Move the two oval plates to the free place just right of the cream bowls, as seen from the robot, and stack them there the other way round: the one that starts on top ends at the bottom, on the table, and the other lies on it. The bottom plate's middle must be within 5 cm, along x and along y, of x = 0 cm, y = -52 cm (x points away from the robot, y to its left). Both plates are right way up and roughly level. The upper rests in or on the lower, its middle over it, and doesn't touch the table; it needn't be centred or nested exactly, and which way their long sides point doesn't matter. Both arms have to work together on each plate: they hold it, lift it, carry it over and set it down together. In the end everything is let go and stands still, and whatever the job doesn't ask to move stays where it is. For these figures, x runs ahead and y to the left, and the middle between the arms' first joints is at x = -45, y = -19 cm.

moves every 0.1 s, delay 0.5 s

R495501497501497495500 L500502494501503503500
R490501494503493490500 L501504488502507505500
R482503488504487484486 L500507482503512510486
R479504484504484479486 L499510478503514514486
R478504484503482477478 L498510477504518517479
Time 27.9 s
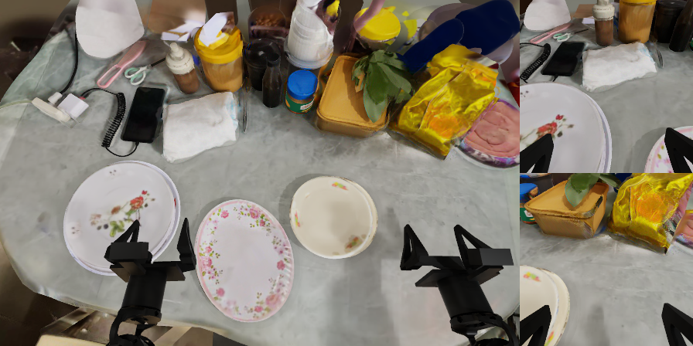C571 R580628271501536593600501498089e572617111 L454625274499535594600500501089e459616114

R485503489502487483486 L499508485502512511486
R487501491503487482493 L499509485502514513493e457482489
R488500493503489486500 L502505490502510508500
R484500492502485485485 L502507485503517514485
R490502493502486484485 L501507488502512511485
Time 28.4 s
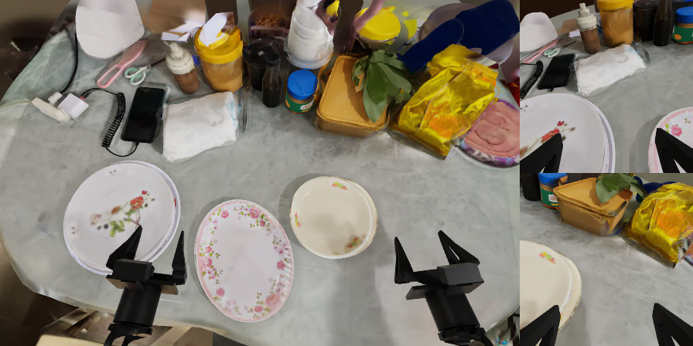C571 R571630265491533594594472518067e586612106 L455625268513528595597518482068e445612108

R486501491502483481492 L500509484504518516492e458479496
R487501492502485483500 L500506488503513511500
R485500492501483482486 L500508485504518515486
R488501494501484484486 L501506489503513511486
R486499494501482482493 L501508484504519517493
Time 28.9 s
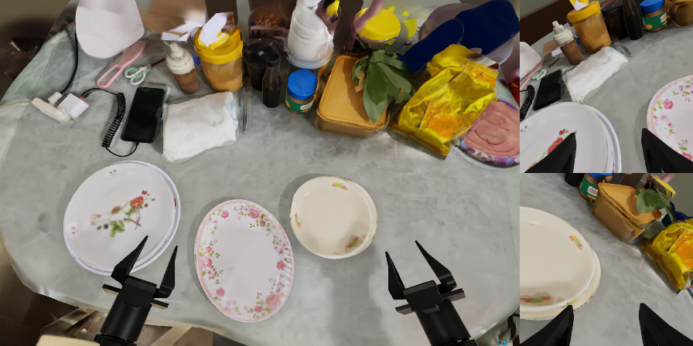C571 R565630261482534592580450534048e603608106 L455627264526526593588534466048e429606105

R490499495501484483500 L499506488503513512500
R486498494502482483490 L500508485504520517490
R489499495501484487490 L500507489503514512490
R485500492501480485494 L501509484504520517495
R490499496501484487500 L500506488503514512500e485489504
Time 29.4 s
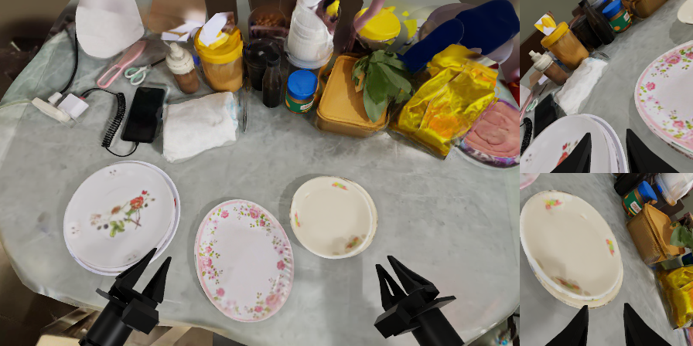C571 R557632255467541585548430553028e623601112 L455628259543526586567556450028e412598106

R485498494502479486500 L501508485504520516500e479486508
R480499490502472484500 L501509482507525521500
R473500485503468485500 L501513479507529525500
R478498491505470486500 L499513480506528525500
R477500491506473489500 L500514482506526522500
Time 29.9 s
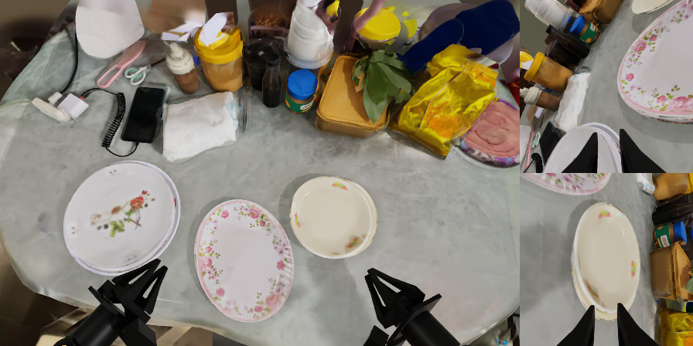C571 R550634250455552572510423563018e639595124 L455630254558532575535573441018e398589110

R474502490506475493500 L501516483505525520500e482488517
R476507491505478495500 L503518488505521517500e487495519
R479514493505481495500 L504518495505518515500
R483520500505486496500 L505518499503514511500
R487525506504490498500 L504516504503511509500
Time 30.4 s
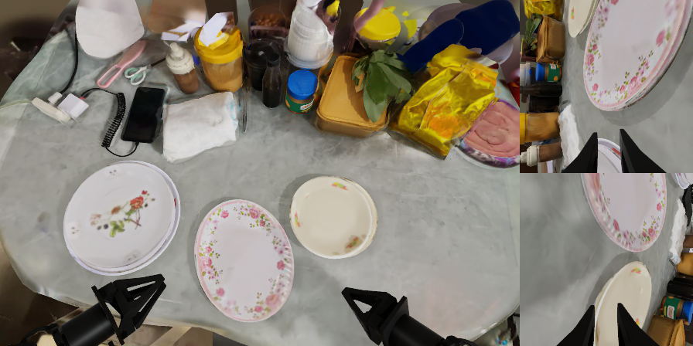C571 R538636241439564547461424553018e649590140 L455634247570549552479584449018e384580118

R488520510503495499500 L508512507502506505500e493502521
R487512511 L514510506501503502500e496503518
R487503509 L511505505
R490500507 L506501506
R496500505 L502501503
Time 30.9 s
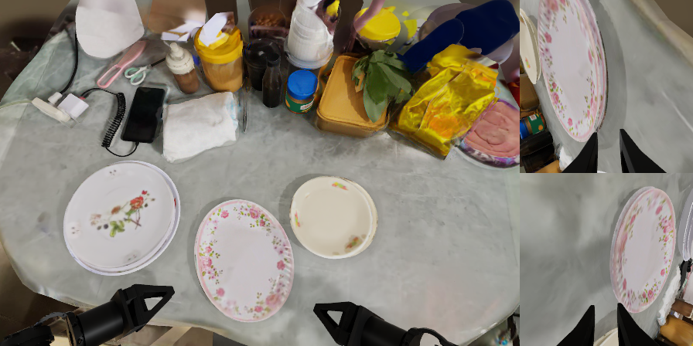C571 R526643235431567529440426530018e646594148 L456644242568565533442576469018e378577128

R499501504 L502503498
R501500503 L502504496
R501500503 L502504496
R500499503 L501503496
R500499503 L501502497
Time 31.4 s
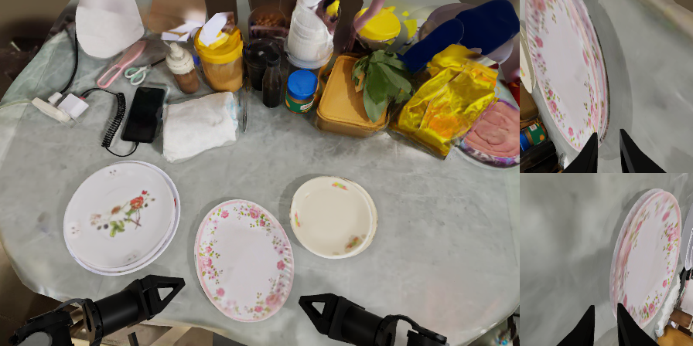C571 R521648238430566528440425527018e640600151 L460646246567567532439574474018e376579135

R500500502 L500502498
hold
hold
hold
hold
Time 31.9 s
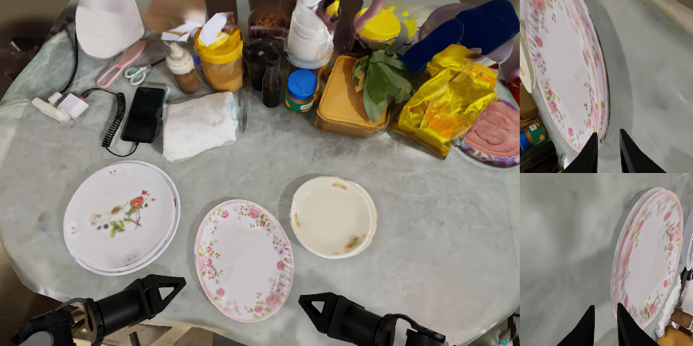C571 R521648238431566528439425526018e640600151 L461647246567567532439574473018e377579135

hold
R498500503 L504501499
R496500505 L508502498
R492501508 L513503500
R488501508 L515503504
R488502506 L513500508e504509509
R488502505 L511500510e503508509
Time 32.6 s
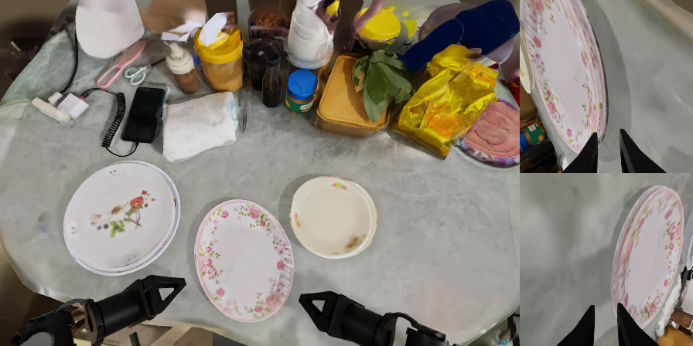C571 R521648238431566528439425526018e640601151 L461647245567567531439574473018e377580135

R492502504 L507500508
R494501503 L504499508
R497500502 L501500505
R499500500 L500499503
L500499502
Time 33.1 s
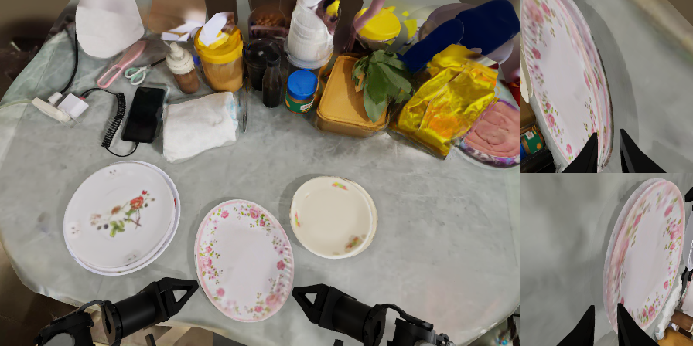C571 R518649241431567528439425526018e636604154 L467650244568567531439574472018e380583135

L500499502
L500499502
L500499502
hold
hold
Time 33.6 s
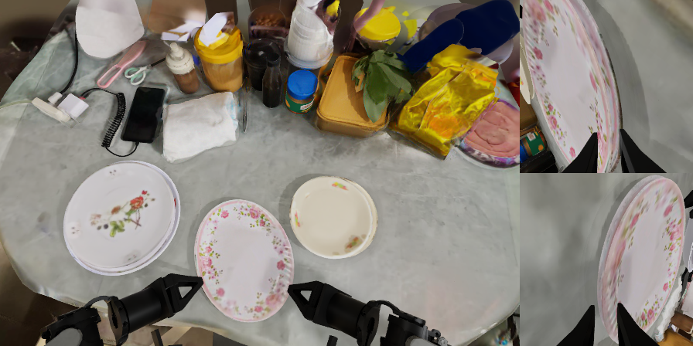C571 R516650242431566528439425526018e634605154 L469650246568567531439574473018e381585137

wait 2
R498500500 L501500501
R496501500 L502500503
R494501501 L504500504
R493502502 L504501504
R494502504 L505501503
R496501505 L504502502
R497500503 L503501502
R498500502 L501500502
